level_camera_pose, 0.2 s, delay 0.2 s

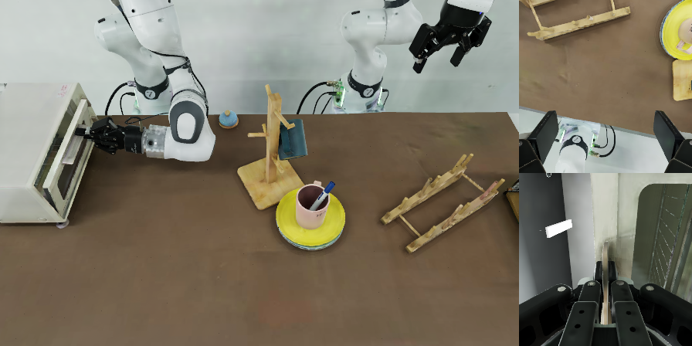R -464 709 647, -98 -20 -3, -20 98 1, 7. L 379 490 639, 0 100 0, -96 0 -27, 87. Camera 892, 1 81 59, 100 -1 0
R384677412402480497480598501007 L595622410500600500404500473087

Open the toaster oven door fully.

R390680412404474500474596500000
